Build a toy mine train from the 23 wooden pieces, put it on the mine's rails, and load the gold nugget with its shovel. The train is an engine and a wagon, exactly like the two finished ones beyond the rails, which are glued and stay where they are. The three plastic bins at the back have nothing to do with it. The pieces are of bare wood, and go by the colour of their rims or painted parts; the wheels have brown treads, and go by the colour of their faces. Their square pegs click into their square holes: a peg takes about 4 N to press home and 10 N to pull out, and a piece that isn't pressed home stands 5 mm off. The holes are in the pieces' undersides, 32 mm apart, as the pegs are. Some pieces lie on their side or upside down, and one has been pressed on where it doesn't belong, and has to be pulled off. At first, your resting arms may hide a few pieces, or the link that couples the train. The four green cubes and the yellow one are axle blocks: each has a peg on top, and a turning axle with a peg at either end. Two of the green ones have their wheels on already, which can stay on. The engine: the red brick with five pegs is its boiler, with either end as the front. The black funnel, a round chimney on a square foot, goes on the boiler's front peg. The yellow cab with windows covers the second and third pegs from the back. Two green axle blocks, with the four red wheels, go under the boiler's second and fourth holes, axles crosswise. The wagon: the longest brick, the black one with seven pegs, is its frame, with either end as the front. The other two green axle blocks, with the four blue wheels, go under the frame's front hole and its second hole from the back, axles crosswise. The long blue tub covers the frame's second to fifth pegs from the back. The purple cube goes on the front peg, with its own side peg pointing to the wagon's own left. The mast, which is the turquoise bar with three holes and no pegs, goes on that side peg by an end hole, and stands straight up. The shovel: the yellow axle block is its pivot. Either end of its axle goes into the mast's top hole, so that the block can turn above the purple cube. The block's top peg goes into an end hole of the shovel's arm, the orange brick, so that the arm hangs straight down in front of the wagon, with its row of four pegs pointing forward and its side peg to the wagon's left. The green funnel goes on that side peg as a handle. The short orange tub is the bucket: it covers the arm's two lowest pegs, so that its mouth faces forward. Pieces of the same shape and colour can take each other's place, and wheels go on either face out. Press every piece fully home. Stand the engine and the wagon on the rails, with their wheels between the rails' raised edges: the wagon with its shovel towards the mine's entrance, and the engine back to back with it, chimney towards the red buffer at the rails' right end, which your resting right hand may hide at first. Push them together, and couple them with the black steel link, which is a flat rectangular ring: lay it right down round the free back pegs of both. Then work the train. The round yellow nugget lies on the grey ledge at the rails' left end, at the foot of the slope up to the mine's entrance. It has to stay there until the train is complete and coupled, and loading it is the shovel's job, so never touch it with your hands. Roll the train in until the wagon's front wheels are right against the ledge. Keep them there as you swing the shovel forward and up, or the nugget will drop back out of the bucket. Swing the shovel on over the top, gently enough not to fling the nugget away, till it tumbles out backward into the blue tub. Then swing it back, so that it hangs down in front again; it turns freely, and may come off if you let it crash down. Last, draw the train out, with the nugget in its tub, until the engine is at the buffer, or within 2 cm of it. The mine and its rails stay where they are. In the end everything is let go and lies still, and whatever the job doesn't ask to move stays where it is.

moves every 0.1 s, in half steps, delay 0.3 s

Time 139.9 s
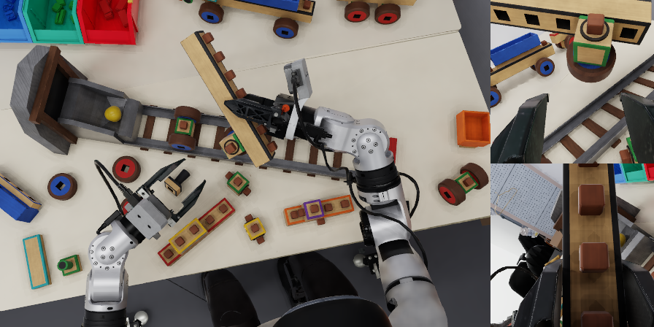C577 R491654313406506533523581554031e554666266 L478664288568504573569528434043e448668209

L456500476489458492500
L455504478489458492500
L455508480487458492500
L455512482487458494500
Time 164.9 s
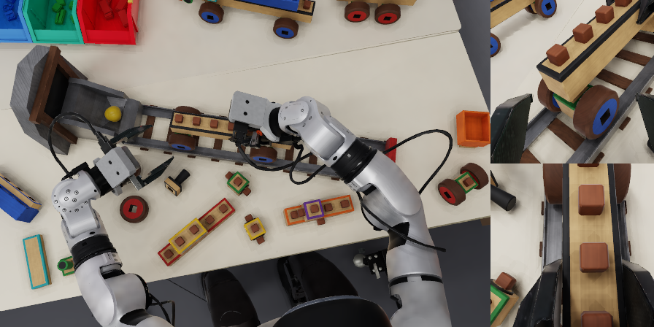C577 R491686311428569511515499599031e552652273 L462680305575527561554528421063e451662239

R504504503
R504504503
hold
hold
hold
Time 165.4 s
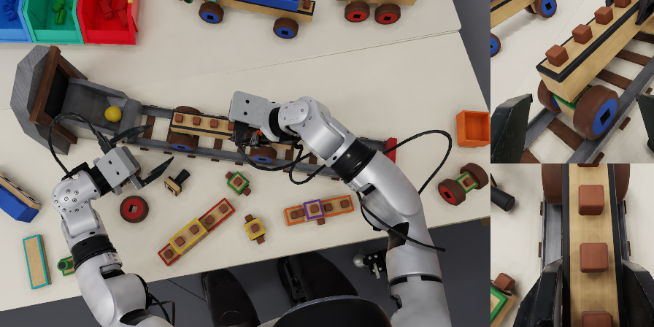C577 R491687311428569511515499599031e552652273 L462680305575527561554528421063e451662239

hold
R500500498
R500496498
R502496498
R504498499
R504498501
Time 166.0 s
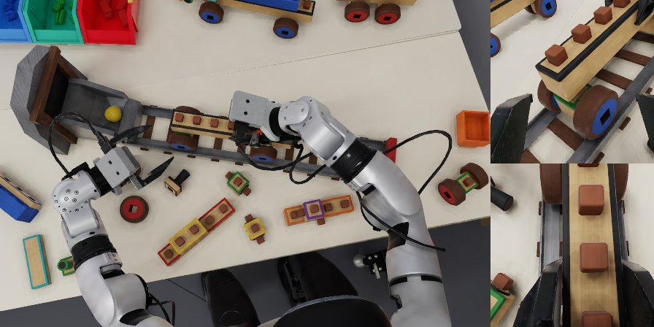C577 R491687311428569512515499599031e552652273 L462680305575527561554528421063e451662239

hold
hold
hold
hold
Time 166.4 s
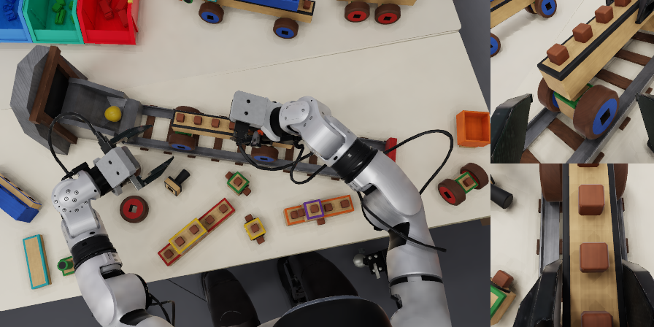C577 R492687311429569512515499599031e552652273 L462680305575527561554528421063e451662239

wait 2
R498494500
R498492500
R500492500
R500492498
R500492500
R498494500
R498496500
R498496500
R498496500
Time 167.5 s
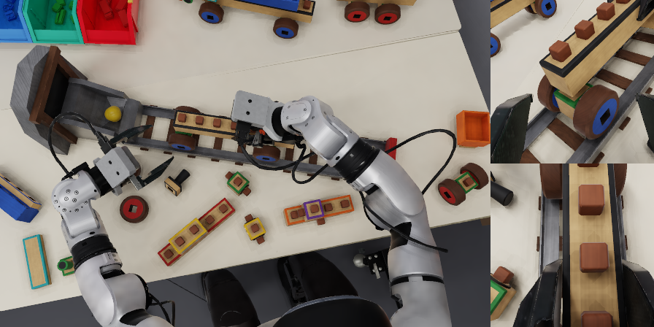C577 R493686311429570512515499599031e553652273 L462680305575527561554528421063e451662239

R498496500
R498496500
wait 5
R500498502
hold
hold
hold
hold
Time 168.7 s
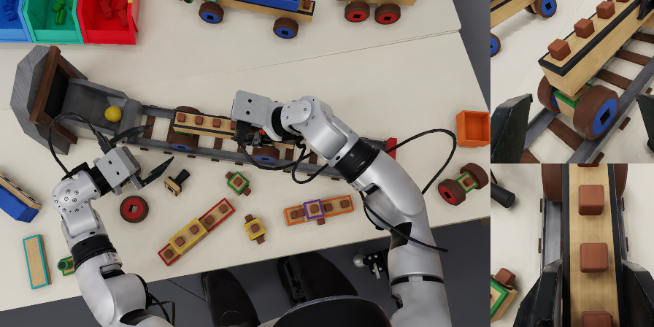C577 R492686311429569511515499599031e553652273 L462680305575527561554528421063e451662239

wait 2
R500502498
R498504498
R498504498
R500504498
R500504498
R500504498
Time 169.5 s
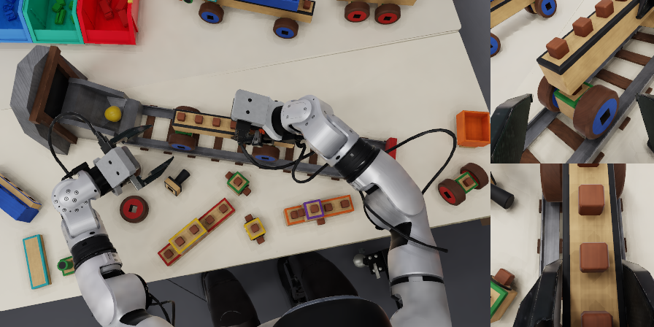C577 R492685311429569512515499599031e552651273 L462680305575527561554528421063e451662239

R502504498
hold
hold
hold
hold
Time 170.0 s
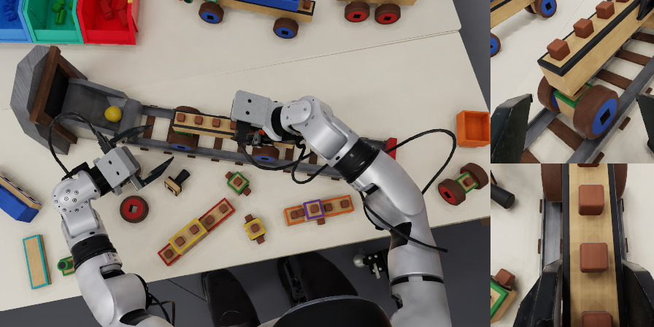C577 R492686311429569511515499599031e553652273 L462680305575527561554528421063e451662239

R502500502
R503500505
R503500505
R502500502
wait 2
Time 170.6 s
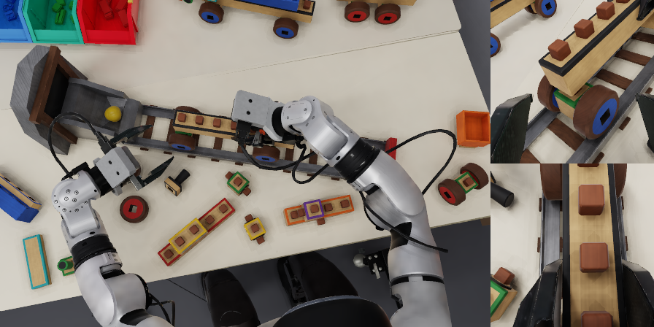C577 R493686311429569512515499599031e553652273 L462680305575527561554528421063e451662239

hold
hold
R498498500
R496498499
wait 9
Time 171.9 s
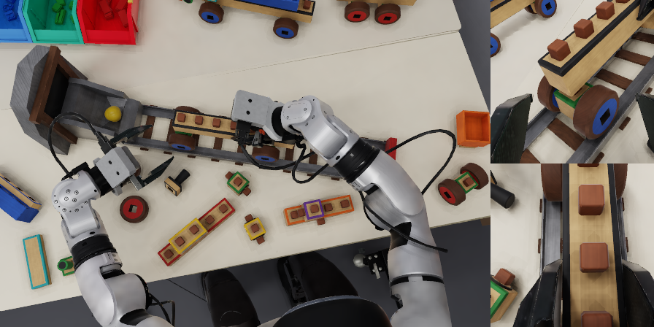C577 R492686311429569511515499599031e553652273 L462680305575527561554528421063e451662239

R502502500
R504502501
R502500500
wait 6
R500502500
R502506500
R502508500
R500510500
R500508500
R500506500
hold
hold
hold
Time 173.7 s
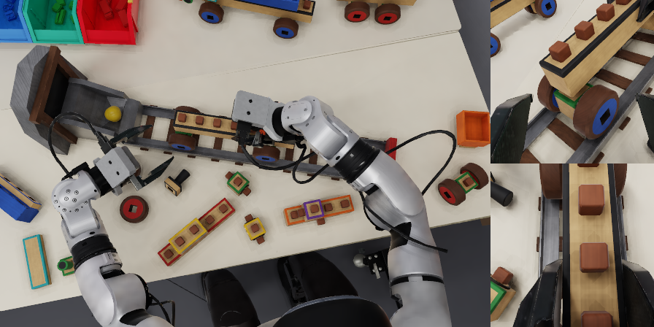C577 R493686311429569511515499599031e553652273 L462680305575527561554528421063e451662239

hold
hold
hold
hold
R504510499498502498490
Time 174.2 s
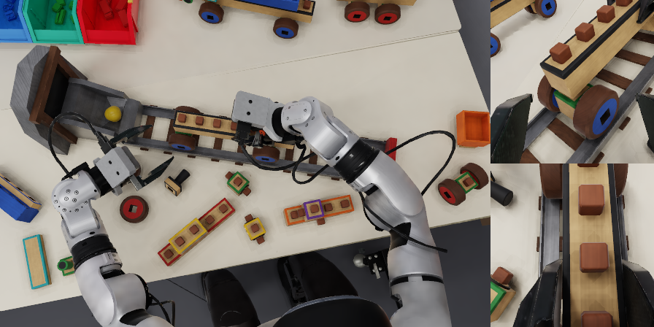C577 R493687311429569511515499599031e553652273 L462680305575527561554528421063e451662239

R509522497497502495490
R513532496493504493490
R518542493490504490490
R524550492488506486490
R528556491488506486490
R526552491488506486490
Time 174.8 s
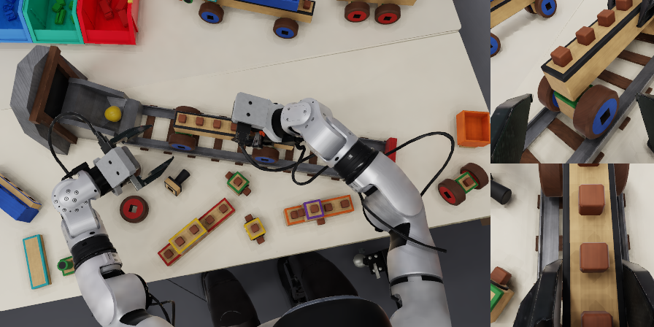C577 R492688311428569511515499599031e552653272 L462680305575527561554528421063e451662239

R526550492488506486490
R528550493488508486490
R528550491488508486490
R515522497495504493490
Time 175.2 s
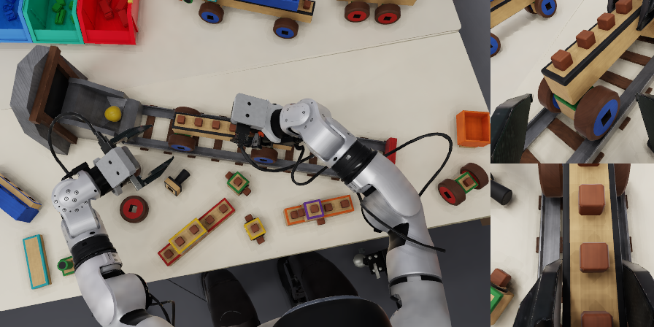C577 R492689311428568511514499599031e552653272 L462680305575527561554528421063e451662239

R502496500502500500490
R504500501
R506504501
R506506501
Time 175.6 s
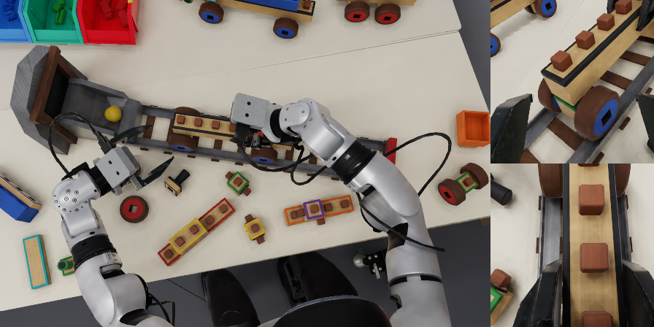C577 R492689311428569511514499599031e552653272 L462680305575527561554528421063e451662239

R506508499
R508508499
R508508499
R506506501
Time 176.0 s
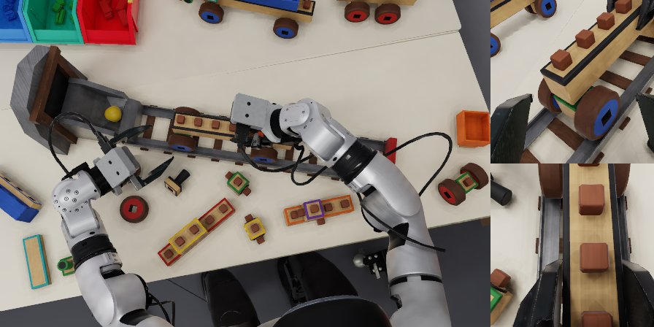C577 R492688311428568511514498599031e552653272 L462680305575527561554528421063e451662239

R506506501
R504506501
R504504501
R504504501
R502504500
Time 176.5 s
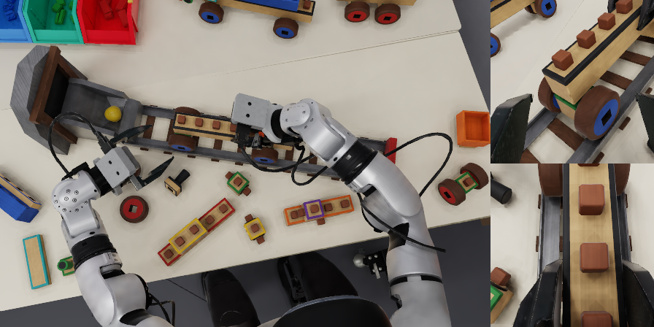C577 R492689311428569511514499599031e552653272 L462680305575527561554528421063e451662239

R502504500
R502504500
R508510499497502495490
R513518496495504493490
R519536493490506490490
R528554491486508485490
R533568488485510483490
R539582485482510478490
R537576486483510481490
R537570486483510481490
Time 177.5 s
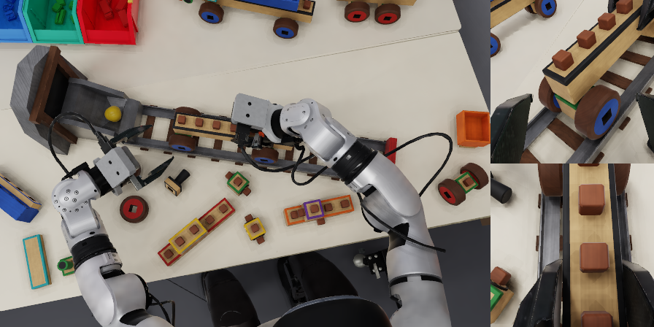C577 R492689311428569511514499599031e552653272 L462680305575527561554528421063e451662239

R539570487485510481490
R539570487485510481490
R519530493494504491490
R500494502504498501490
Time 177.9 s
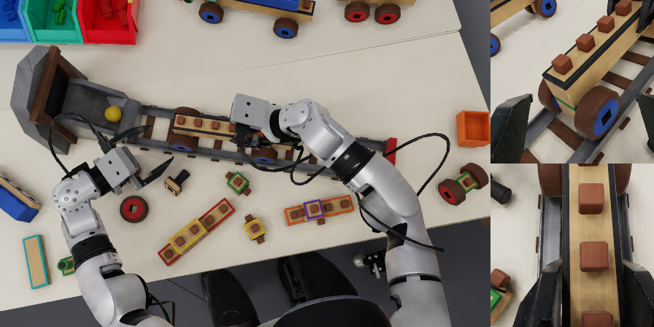C577 R492689311428569511514500599032e551653272 L462680305575527561554528421063e451662239

hold
R502504498
R504506499
R504508499
R504508499
R504508499
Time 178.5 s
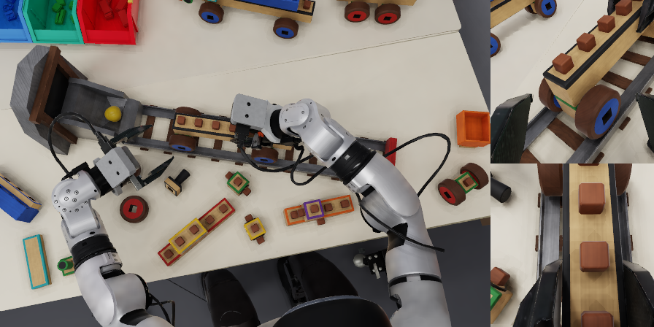C577 R492689311428569511514499599032e552653272 L462680305575527561554528421063e451662239

R504508499
R504508499
R504508499498502500514 L500500500500500500495
R504508499498502500513 L500500500500500500495
R504506499498502500511
R490490498503496505500
R490490498503496505500
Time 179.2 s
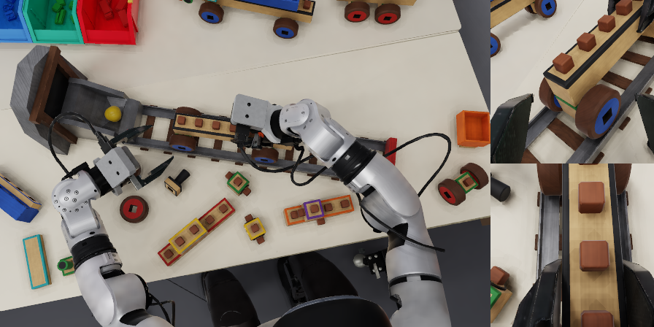C577 R493691311430570511516500599037e552653272 L462680305575527561554528421061e451662239

R490490498
R492492499
R507482497
R519472495
